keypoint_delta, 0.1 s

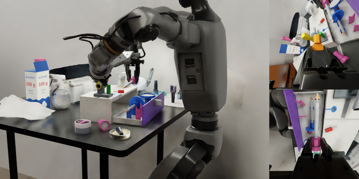R -4 211 1164, 5 100 -5, -93 7 36, 22. L -110 184 1017, -8 51 86, 65 68 -34, 28. Camera 340, 0 21 98, 100 -1 0

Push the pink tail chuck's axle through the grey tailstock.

R463475538466503538507496522 L530515504455443528501473505
